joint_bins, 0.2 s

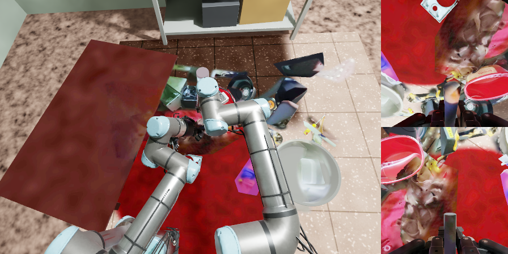R joints 102 -76 69 -84 -92 -113, 562 -9 368, 3 -4 -100, -82 -57 0, 19. L joints 61 -95 104 -131 -105 22, 531 36 368, 33 -47 -82, 82 57 0, 20. Camera 146 -2 1266, 40 9 -91, 3 -100 -8

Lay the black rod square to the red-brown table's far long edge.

127 128 127 129 128 127 169 128 127 129 128 128 128 0
